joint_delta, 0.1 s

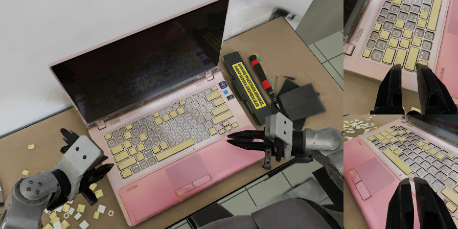R joints 41 -52 -19 -16 46 -11 54, 166 -204 87, 62 71 -33, 75 -66 -3, 5. L joints -48 56 -29 -28 -41 61 -43, 254 40 89, 14 -69 -71, -98 -20 0, 14. Camera 70 -1 671, 33 -20 -92, -51 -86 0

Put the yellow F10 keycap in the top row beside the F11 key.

R621572432436513515372496 L428541402628593371348500
